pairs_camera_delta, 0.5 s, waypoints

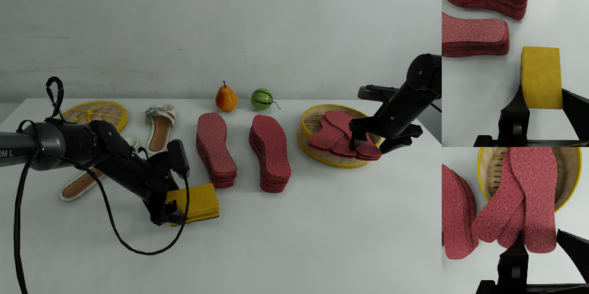R 349 -1 619, -4 56 83, 99 10 -2, 66. L -89 121 543, 46 58 68, 27 63 -73, 60. Camera 512, 1 -74 -67

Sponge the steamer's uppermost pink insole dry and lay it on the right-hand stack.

R: grip=-11 | L: position x=+0 y=+0 z=+0 rotation rx=+0.0 ry=+0.0 rz=+0.1 grip=-11
